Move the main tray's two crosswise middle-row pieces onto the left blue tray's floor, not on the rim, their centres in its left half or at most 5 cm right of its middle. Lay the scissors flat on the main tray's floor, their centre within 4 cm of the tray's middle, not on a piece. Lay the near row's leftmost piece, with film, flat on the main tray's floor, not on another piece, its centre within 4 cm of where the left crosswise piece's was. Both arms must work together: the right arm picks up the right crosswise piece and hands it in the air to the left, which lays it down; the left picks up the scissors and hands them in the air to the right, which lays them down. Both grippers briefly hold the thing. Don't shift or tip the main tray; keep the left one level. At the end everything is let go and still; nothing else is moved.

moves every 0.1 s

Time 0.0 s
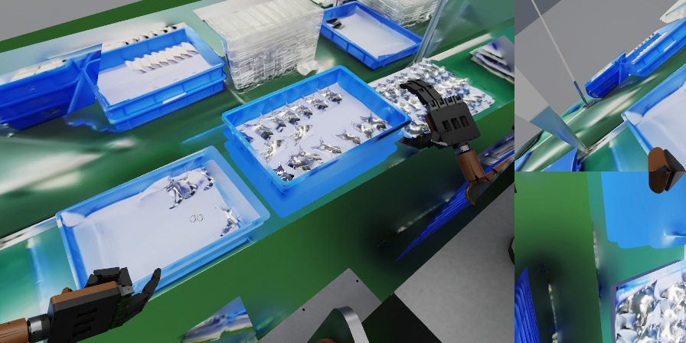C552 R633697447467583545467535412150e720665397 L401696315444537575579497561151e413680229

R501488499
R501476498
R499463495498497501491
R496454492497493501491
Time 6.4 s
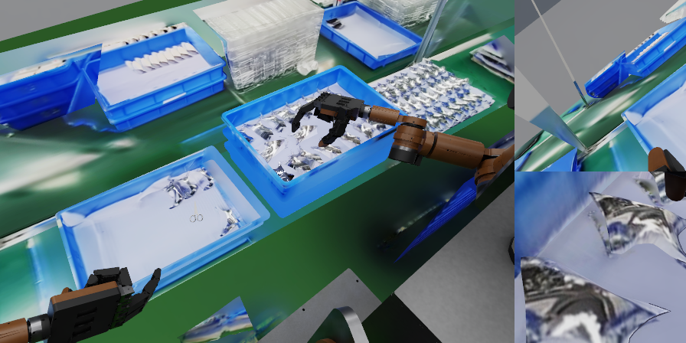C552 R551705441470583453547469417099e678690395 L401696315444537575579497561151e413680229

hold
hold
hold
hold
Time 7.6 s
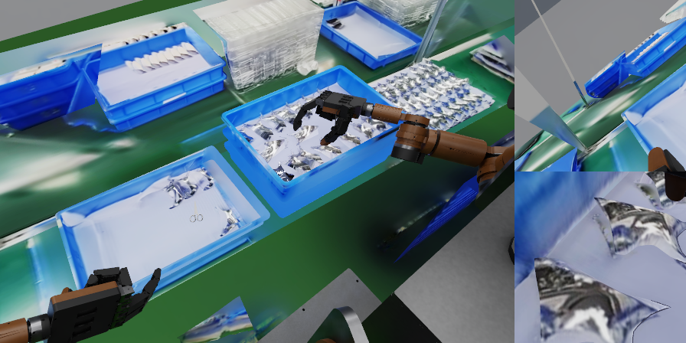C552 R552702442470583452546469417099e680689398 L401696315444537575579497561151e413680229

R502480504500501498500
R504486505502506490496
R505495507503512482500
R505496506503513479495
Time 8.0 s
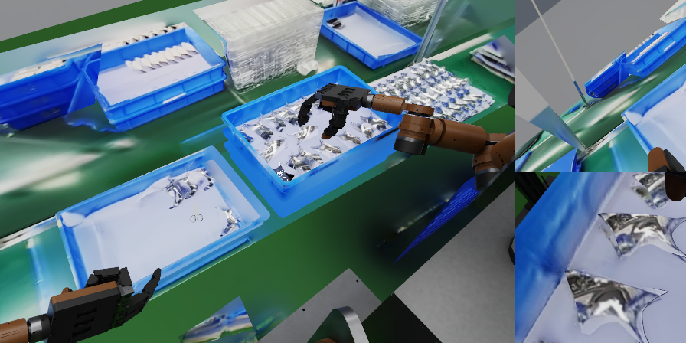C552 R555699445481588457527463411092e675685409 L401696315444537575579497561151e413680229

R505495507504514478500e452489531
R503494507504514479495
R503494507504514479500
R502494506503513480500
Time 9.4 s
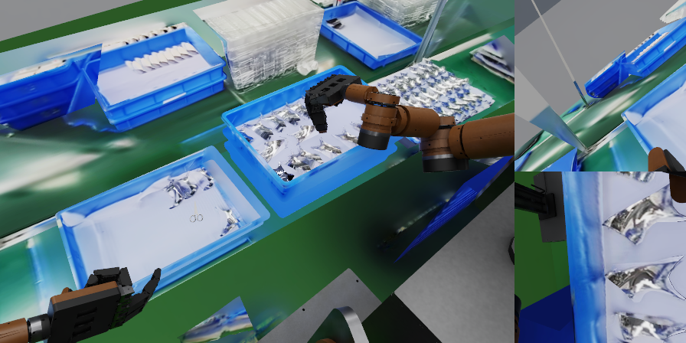C552 R558698451515593467477471407078e636675418 L401696315444537575579497561151e413680229

R500514502
R501514500
R501510500
R501507500
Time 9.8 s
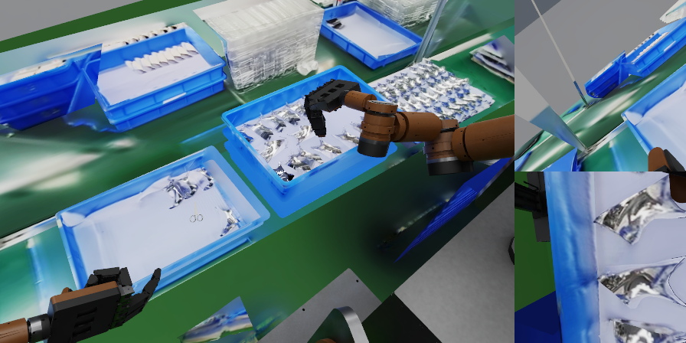C552 R558703451515594468477472407078e639677417 L401696315444537575579497561151e413680229

R502504495
R503501490
R502500488499499500500
R502500488
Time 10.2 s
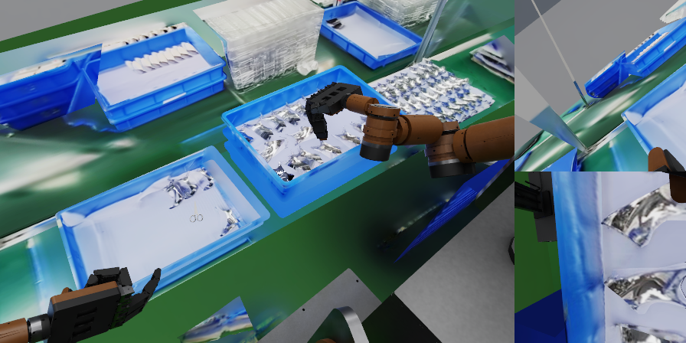C552 R559704447515593468477471407078e639678415 L401696315444537575579497561151e413680229

R502500489
R501501488
R500501488
R500500488500499500500
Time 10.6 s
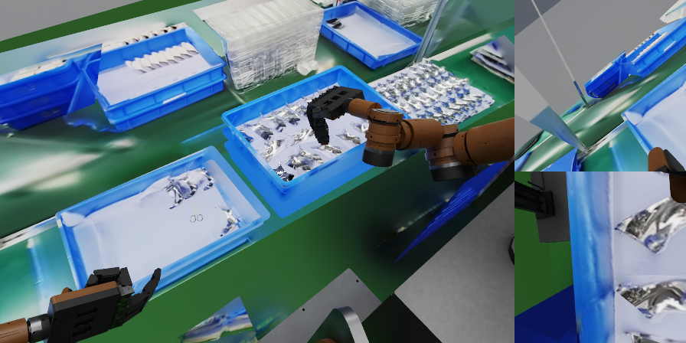C552 R559704442516593467478471407078e639679413 L401696315444537575579497561151e413680229

R500500493
hold
hold
hold
R501498497
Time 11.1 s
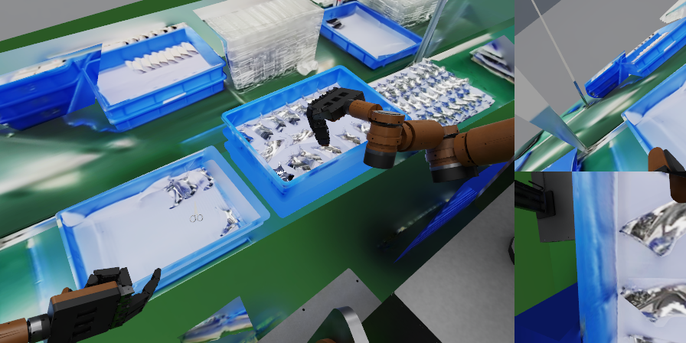C552 R559704441516593468478471407078e639679413 L401696315444537575579497561151e413680229

R501495494
R501496492
R501498492
R502499491
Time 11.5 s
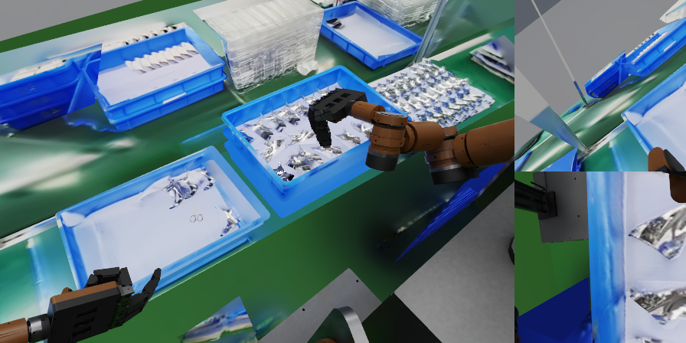C552 R560702437516593468478471407078e638679412 L401696315444537575579497561151e413680229

R502500491
R502497495
R502493500e497495507
R496488505503501501500e493493509
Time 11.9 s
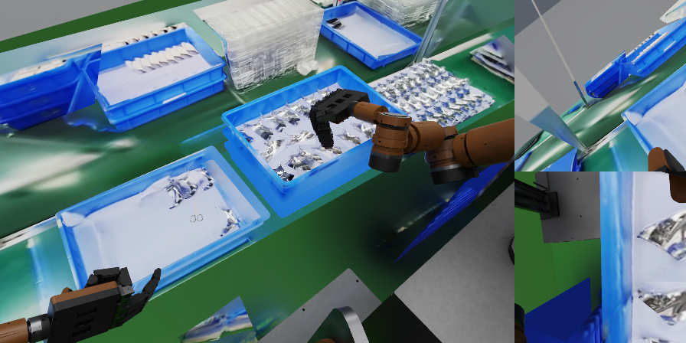C552 R561700436515594468478472407078e637678412 L401696315444537575579497561151e413680229

R492484509505502502500
R477493517512506507500
R462502525520510511500
R471507520517508508495
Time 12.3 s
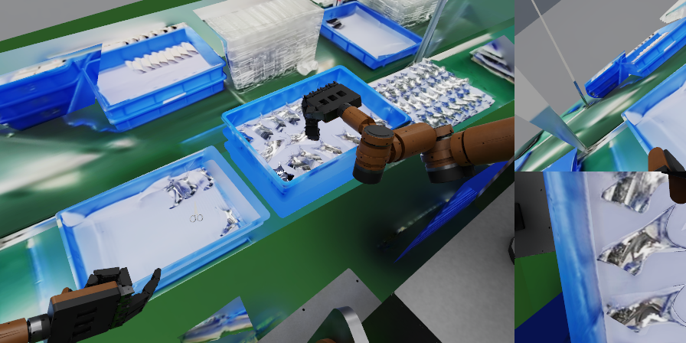C552 R550698444502599487470488405076e633677411 L401696315444537575579497561151e413680229

R481507514512506505495
R490504507506503502500
R498501501
hold
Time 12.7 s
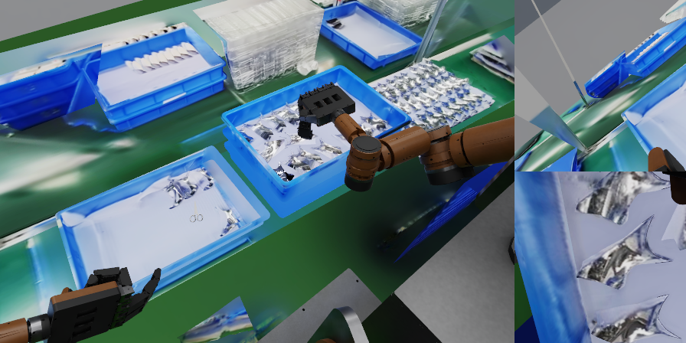C552 R546700447498600495467494406072e631676410 L401696315444537575579497561151e413680229

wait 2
R498508500500496500500
R497515501500492500500
R500518503500496500500
R501518503
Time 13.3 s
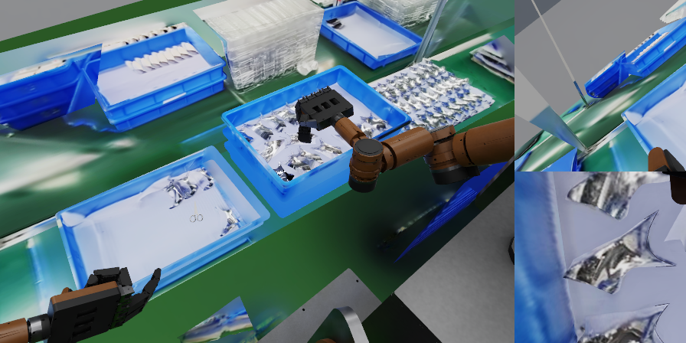C552 R545705447498600495473494404072e635678411 L401696315444537575579497561151e413680229

R500513502
R500509502
R500506501
R500504501
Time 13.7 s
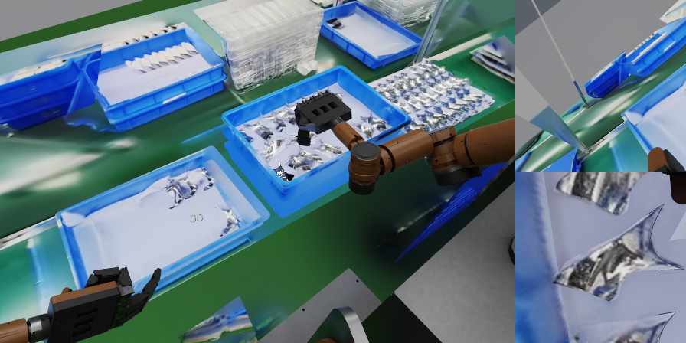C552 R545709448498600495473494404072e636678410 L401696315444537575579497561151e413680229

R500503500501500500491
R500502500501500500491
R499502500500500500494
R499502499499500500495
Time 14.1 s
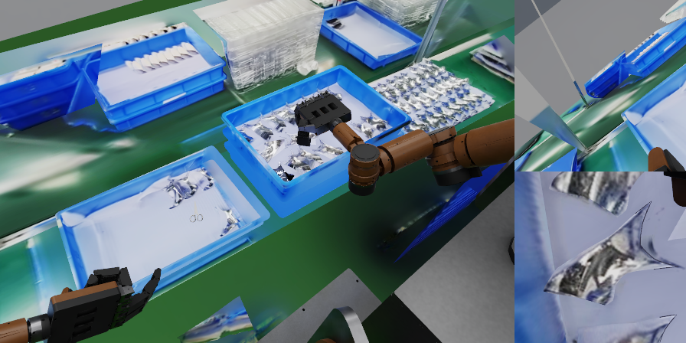C552 R545710448498600495473495404058e636678410 L401696315444537575579497561151e413680229

R500501499500500500493e499497504
R500501500500500500495e499497505
R499501500500500500493
R499502499500500500495
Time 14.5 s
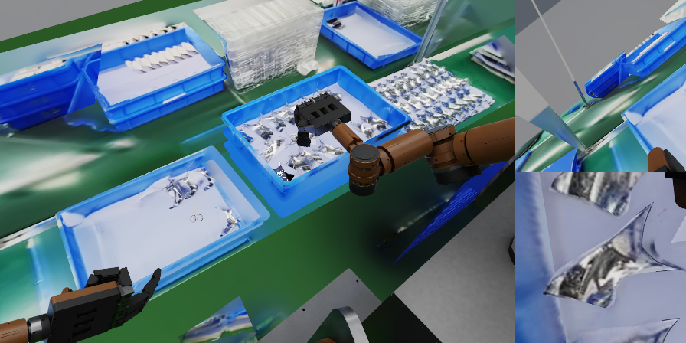C552 R544711448498600495473495404046e636678411 L401696315444537575579497561151e413680229

R500501499500500500493
R500501499500500500495
hold
hold
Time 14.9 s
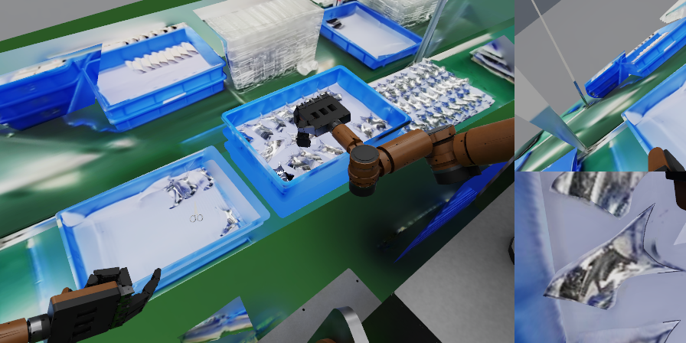C552 R544711447498600495473495404038e635678411 L401696315444537575579497561151e413680230

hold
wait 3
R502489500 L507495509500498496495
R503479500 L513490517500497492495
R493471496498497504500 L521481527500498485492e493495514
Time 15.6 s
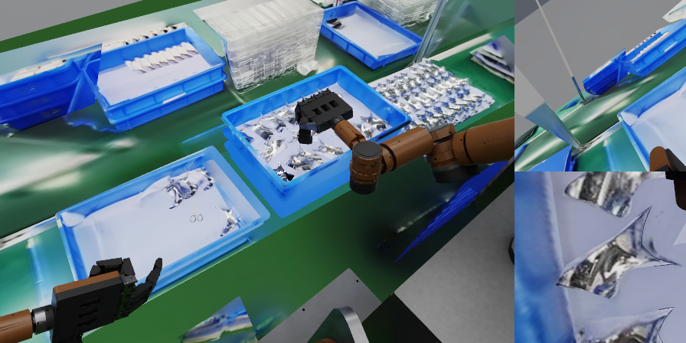C552 R544705447497600494474494404038e635677412 L405692320446543572577490563143e413680234

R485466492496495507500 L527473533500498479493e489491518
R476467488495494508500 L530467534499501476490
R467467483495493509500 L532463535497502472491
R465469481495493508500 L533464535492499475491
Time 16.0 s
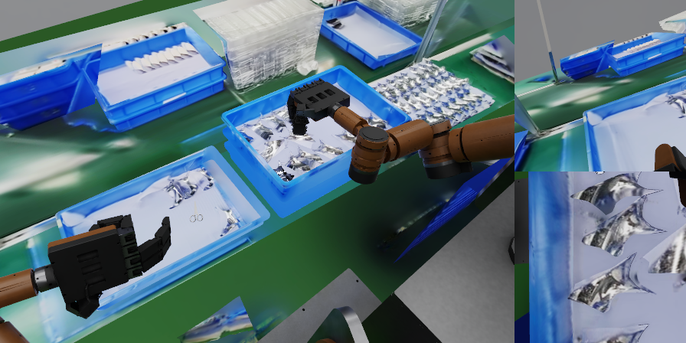C552 R533691441487598486485484402037e630674414 L418679334466565568567466566125e411676248

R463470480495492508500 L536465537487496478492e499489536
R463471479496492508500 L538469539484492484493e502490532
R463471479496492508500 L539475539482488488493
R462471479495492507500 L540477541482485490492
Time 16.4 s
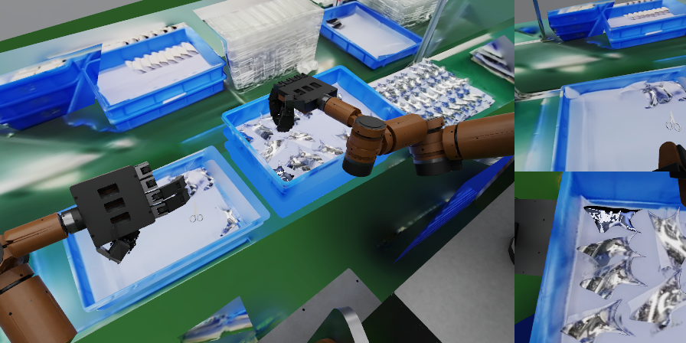C552 R517679432478595477499477403037e622669413 L435667350476588542546472584111e413672263

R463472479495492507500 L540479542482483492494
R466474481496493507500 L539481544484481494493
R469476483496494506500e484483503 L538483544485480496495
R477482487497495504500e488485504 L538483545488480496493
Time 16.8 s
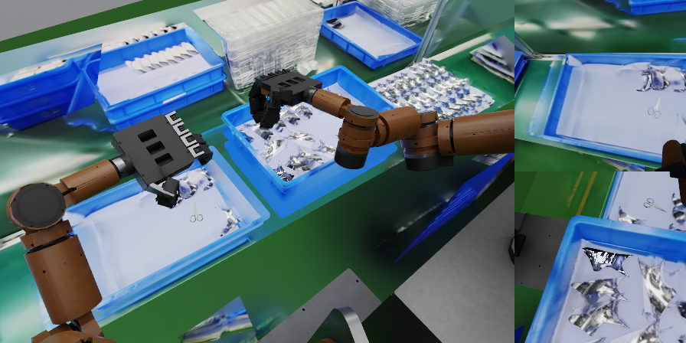C552 R503669424472591468512471405038e615663413 L452660369477597510516494599098e419667278

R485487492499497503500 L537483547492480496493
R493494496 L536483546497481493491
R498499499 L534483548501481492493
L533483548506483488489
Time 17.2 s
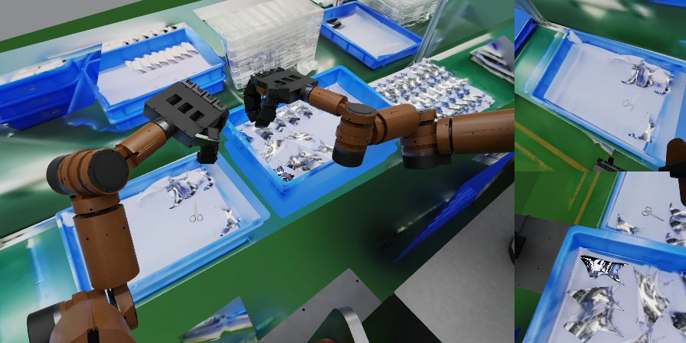C552 R500666422470590467514470406038e614661413 L467653390488599501485497599081e433664290

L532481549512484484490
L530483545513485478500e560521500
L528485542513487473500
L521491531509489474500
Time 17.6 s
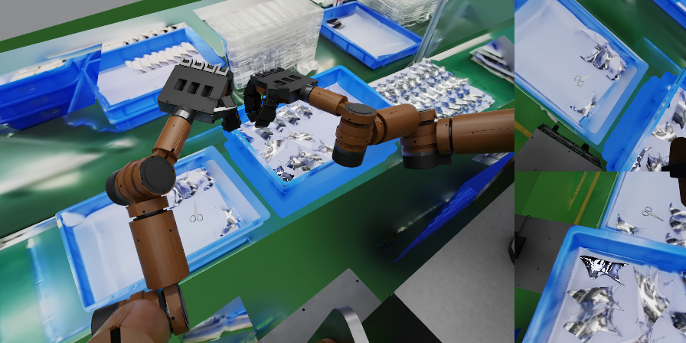C552 R500666422470590467514470406038e614661413 L477646408516597519463488592076e454670291

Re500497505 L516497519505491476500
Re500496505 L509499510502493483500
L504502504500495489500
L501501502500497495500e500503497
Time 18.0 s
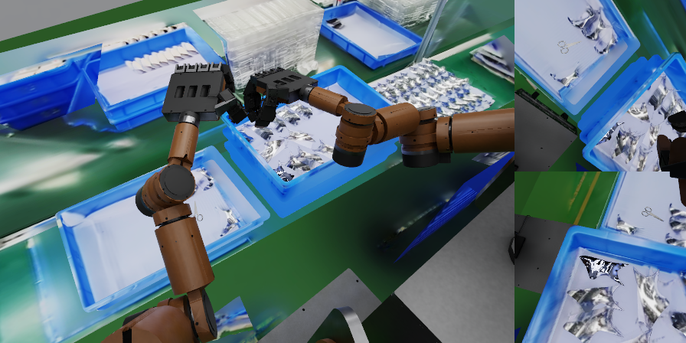C552 R500666422470590467514470406038e614660414 L482645413539588526450497587076e467673288

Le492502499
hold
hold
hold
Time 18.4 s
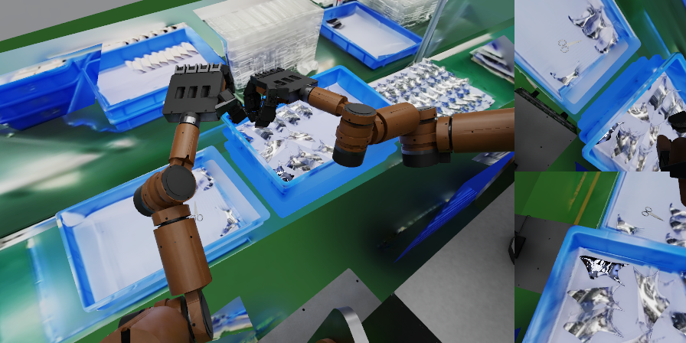C552 R500667422470590467514470406038e614660414 L482645413539588526450496586076e465673288

hold
hold
R510506506500502499505
R520512511500505498505
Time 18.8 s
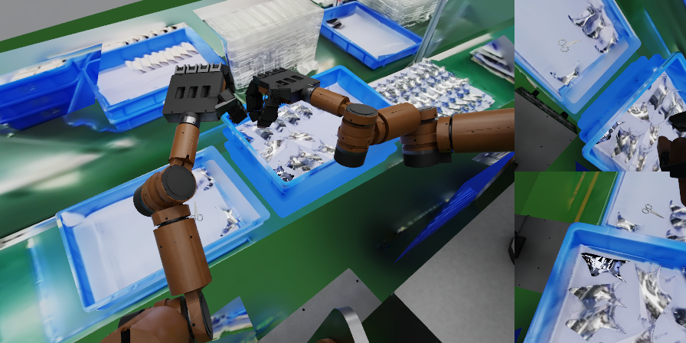C552 R503668424470590468511470405042e615662414 L482645413539588526450497587076e465673288

R531520517500510495508
R539525522500512493508
R542527523500513492510
R543528524499514491508
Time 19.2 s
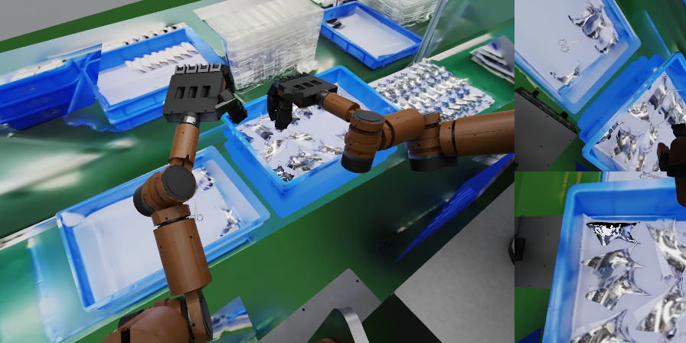C552 R520679433475593473490470405057e620666414 L482645413539588526450497587076e465673288

R543529524499515491511
R543530524499515490509
R538530521499515489507
R534530519499515490500
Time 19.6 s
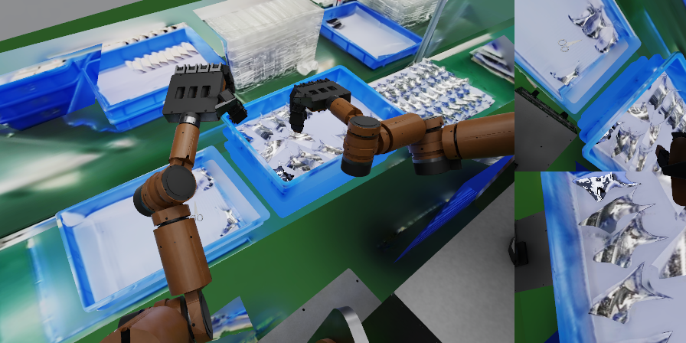C552 R538691443484596477464472411071e622669413 L482645413539588526450497587076e465673288

R521525511499512492500
R509519505499509494500
R503509502500504497500e494495500
Re499497504
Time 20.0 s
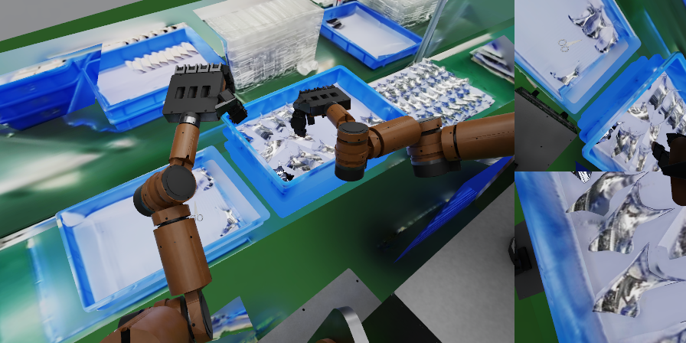C552 R542698445488597477453474416071e620668411 L482645413539588526450497587076e465673288

hold
hold
hold
R501507498
R501514496500502500500
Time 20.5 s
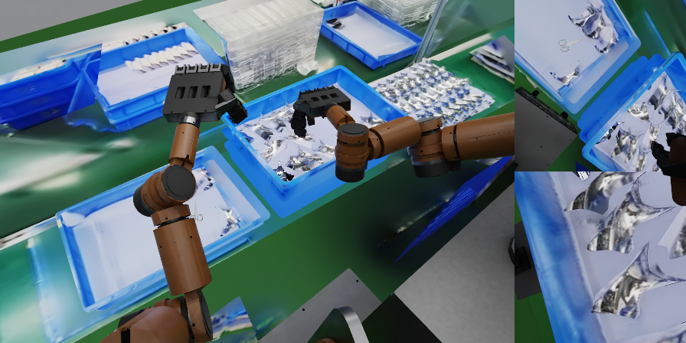C552 R542700445488597478452474416071e621669411 L482645413539588526450497587076e465673288

R501516498
R500515501
R501512502
R501510502e504499506
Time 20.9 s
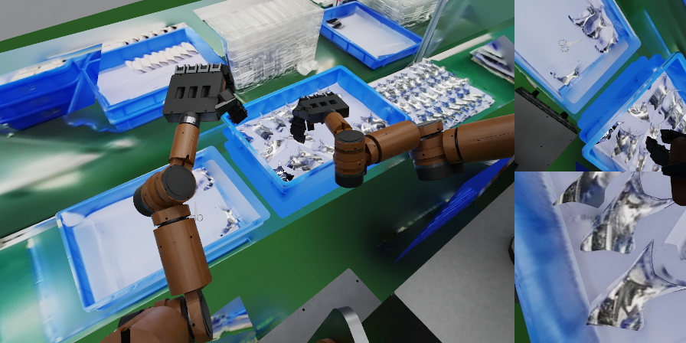C552 R542706445487597477451474417071e622670410 L482645413539588526450497587076e465673288

R500507501e502497507
R500502502
R500502500500500500494
R499502499500500501494
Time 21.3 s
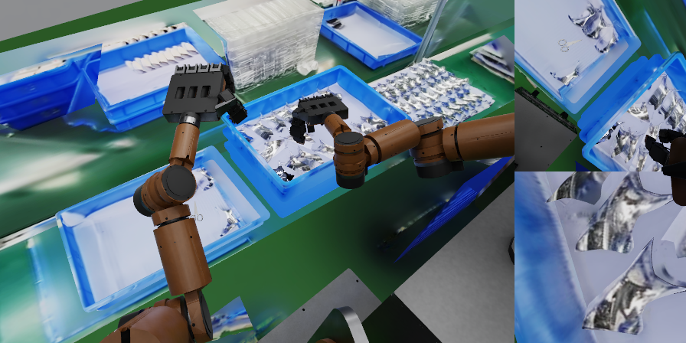C552 R542707445487597478451474416064e622670411 L482645413539588526450497587076e465673288

R499502499500500500494
R499502499500500500495
R499501499500499500492
R499501500500499500495e499496505
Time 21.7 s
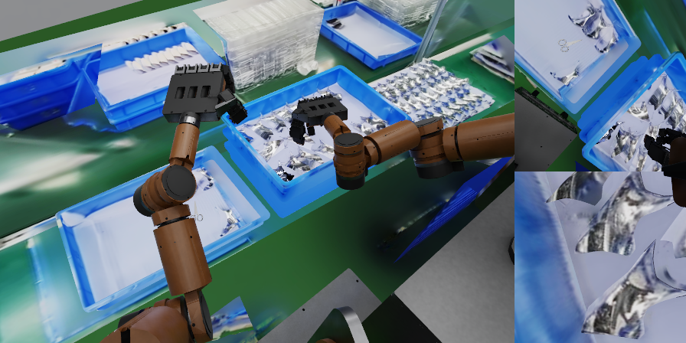C552 R541708445487597477452474416052e622670411 L482645413539588526450497587076e465673288

R499501499500500500493e498496505
R500500499500500500495
R499501499500500500492
R499501500500500500495
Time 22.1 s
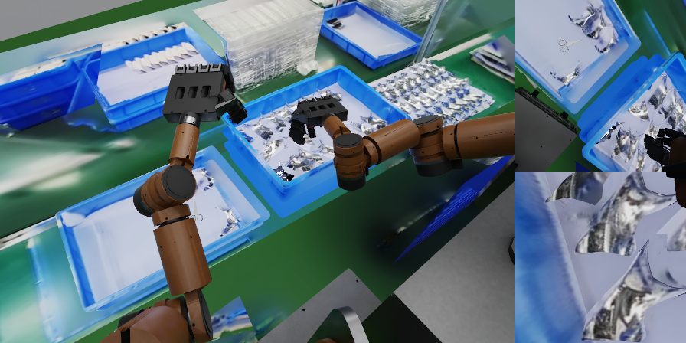C552 R541708445487597477452474416040e622669412 L482645413539588526450497587076e465673288

hold
hold
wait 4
R502500502500498500500
R503499504500495500500
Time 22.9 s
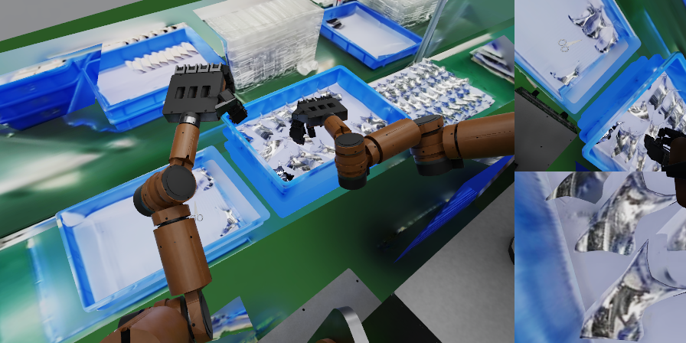C552 R541708445488597477454474415039e623669413 L482645413539588526450497587076e465673288

R505499507500493499500
R505500509500493498500
R505501509501493495500
R505502509501492493500
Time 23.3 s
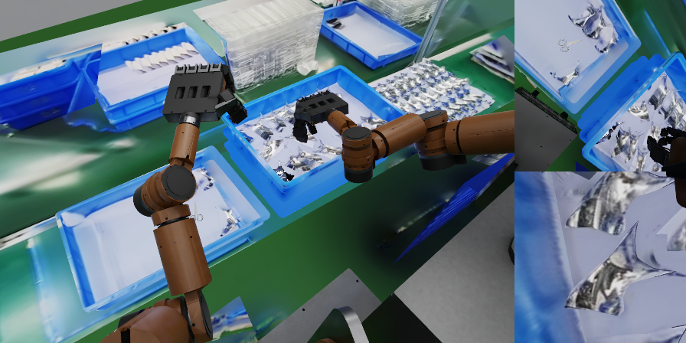C552 R544709448496597476463477410039e628669418 L482645413539588526450497587076e465673288

R504502508501493492500
R503502507502495491500
R501501504502498492500
R500501501502500494500
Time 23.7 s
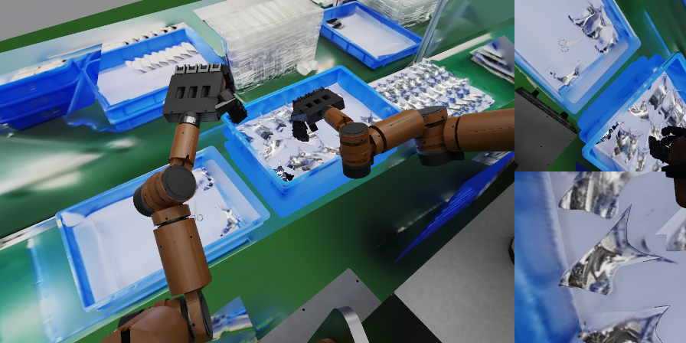C552 R545709451508597478466482408039e627667420 L482645413539588526450497587076e465673288

R499500498503503499511
R499500497504506503511
R500499497507510504515
R501499496510513505511
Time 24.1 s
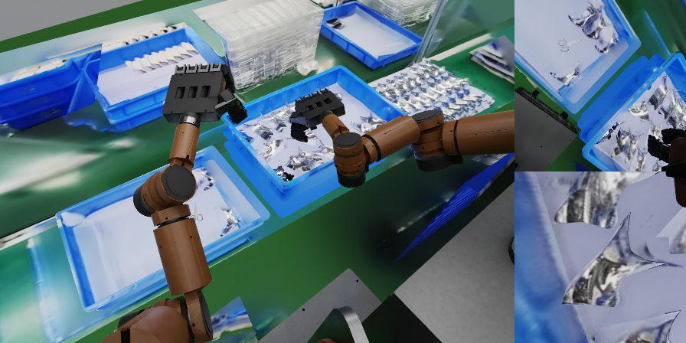C552 R545709450503599487455490411059e622667414 L482645413539588526450497587076e465673288

R502498496509511505514
R503498497507510504510
R502499499504505502507
hold
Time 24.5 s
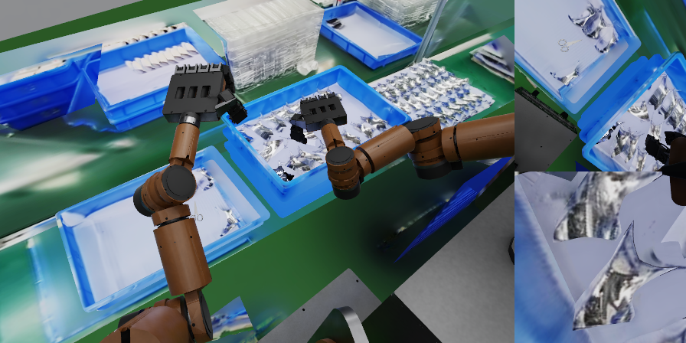C552 R545708449497600495446495416074e618668408 L482645413539588526450497587076e465673288

hold
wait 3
R501501500
R502502500
R501502501
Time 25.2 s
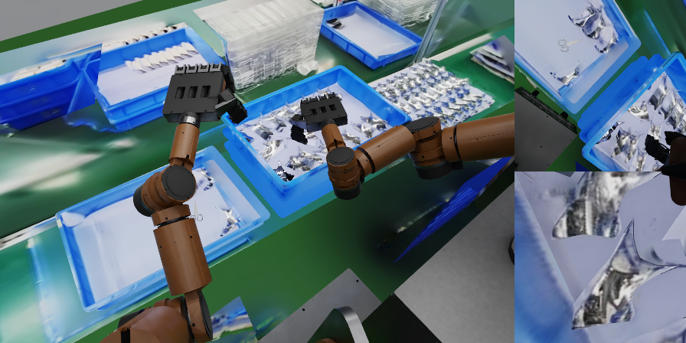C552 R546709449497600496446495416075e619668408 L482645413539588526450497587076e465673288

R500502501
R500502500500500500493
R500503499500500500493
R499502499500500500493
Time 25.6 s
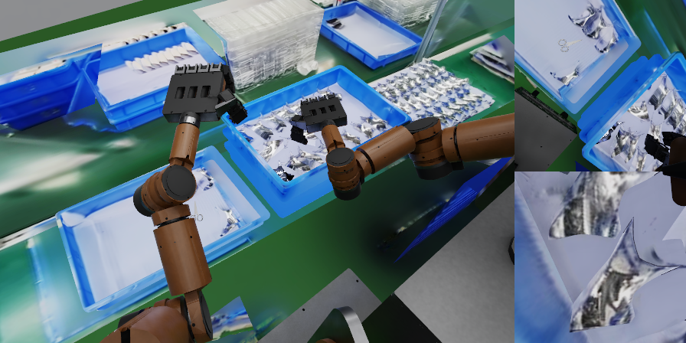C552 R546710449497600496446495416064e619668408 L482645413539588526450497587076e465673288

R499502500500500500494e497496503
R499502500500500500493e497496504
R499501500500500500494
R499501499500500500492
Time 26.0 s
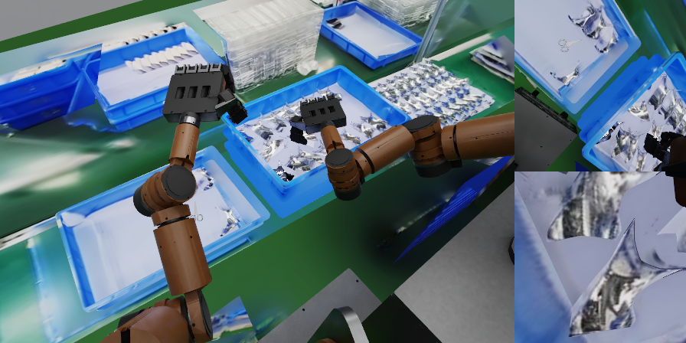C552 R545710449497600496446495416051e618667409 L482645413539588526450497587076e465673288

R499502498500500500494
R499502498500500500491
R500501499500500500495
hold
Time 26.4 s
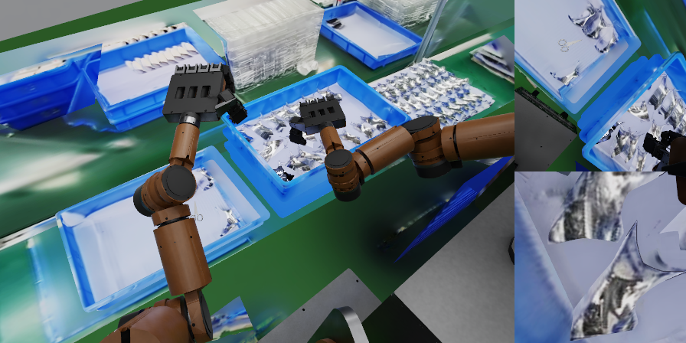C552 R545711449497600496446495416038e618667408 L482645413539588526450497587076e465673288

hold
hold
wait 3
R500498500
R500495500
